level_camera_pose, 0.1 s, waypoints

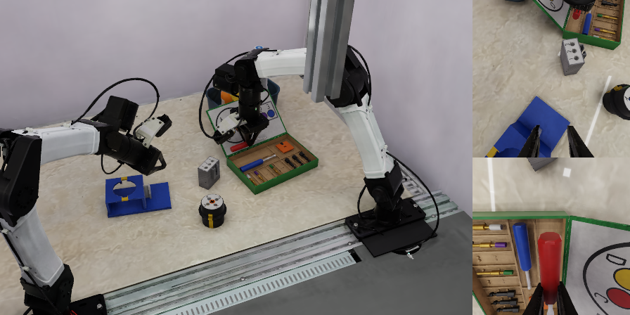R 30 831 1064, -1 100 4, -53 -3 84, 15. L -200 774 906, 43 75 50, 75 1 -66, 26. Camera 909, 0 64 77, 100 1 0
R507708516499600504447497584015 L450694476543575550575501434026

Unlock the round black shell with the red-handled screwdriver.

R509712517503600502447500585000 L452692478546573550573500431026
